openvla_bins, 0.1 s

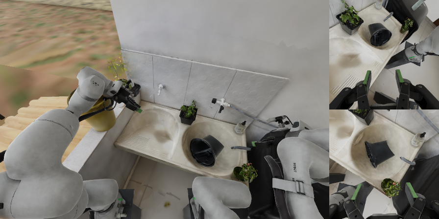R 501 169 699, -13 23 96, 97 -19 18, 91. L -151 -4 799, 70 51 49, 30 41 -86, 57. Camera 1072, 0 -66 -75

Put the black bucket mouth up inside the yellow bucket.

130 129 127 127 127 128 255 134 131 131 125 127 126 158
